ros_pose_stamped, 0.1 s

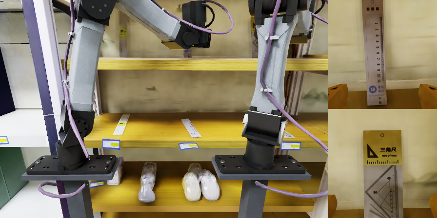R 383 -415 370, 99 -1 12, -1 -100 -1, 92. L 393 -111 346, 100 -4 7, -4 -100 -4, 70. Camera -413 2 293, 96 0 -29, 0 -100 0
right_pose: {position: {x: 0.3832, y: -0.4155, z: 0.3697}, orientation: {x: -0.665, y: 0.007, z: -0.747, w: 0.001}}
right_gripper: {position: 0.0921}
left_pose: {position: {x: 0.3926, y: -0.1115, z: 0.3456}, orientation: {x: 0.682, y: -0.029, z: 0.730, w: 0.001}}
left_gripper: {position: 0.0701}

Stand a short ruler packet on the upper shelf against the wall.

right_pose: {position: {x: 0.3833, y: -0.4155, z: 0.3695}, orientation: {x: -0.665, y: 0.007, z: -0.747, w: 0.000}}
right_gripper: {position: 0.0930}
left_pose: {position: {x: 0.3653, y: -0.0980, z: 0.3666}, orientation: {x: 0.673, y: -0.006, z: 0.740, w: -0.002}}
left_gripper: {position: 0.0695}
